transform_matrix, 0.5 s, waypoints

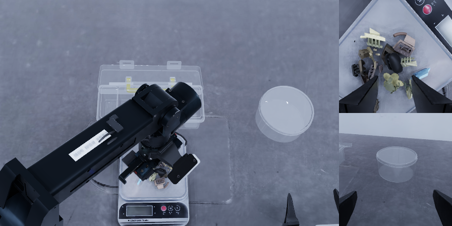R 238 -291 112, 97 8 -22, 9 -99 4, 88. L 318 23 65, -2 3 -100, -73 68 4, 37. Camera 8 14 892, 46 -3 -89, 2 -100 4
right matrix: 0.212 0.094 0.973 0.238 0.055 -0.995 0.084 -0.291 0.976 0.036 -0.216 0.112; gripper: 0.088
left matrix: -0.679 -0.734 -0.022 0.318 -0.734 0.679 0.028 0.023 -0.005 0.035 -0.999 0.065; gripper: 0.037

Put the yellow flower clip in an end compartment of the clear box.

left matrix: -0.678 -0.735 -0.011 0.321 -0.735 0.678 0.017 0.023 -0.005 0.020 -1.000 0.069; gripper: 0.026
